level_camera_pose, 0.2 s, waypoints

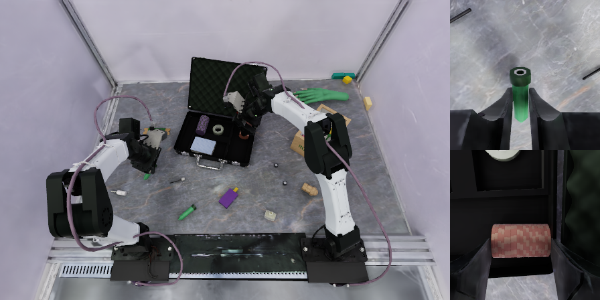R 54 802 566, -55 82 18, 29 -2 96, 63. L -299 818 390, 15 95 28, 89 0 -46, 16. Camera 859, -2 87 50, 100 3 0
R514700392445582518529498596063 L425704347515595528589500454016

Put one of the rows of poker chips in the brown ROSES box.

R514690388446583516529500596022 L425704347515595528589500454000
